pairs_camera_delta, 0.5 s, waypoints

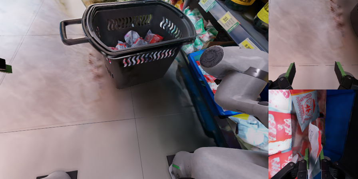R 492 -60 586, 75 11 65, 59 -56 -58, 24. L -416 -56 350, -12 4 99, 99 -9 12, 88. Camera 557, 8 -52 -85

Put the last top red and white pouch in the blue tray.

R: position x=+41 y=-2 z=+42 rotation rx=+0.8 ry=-0.7 rz=-0.7 grip=+24
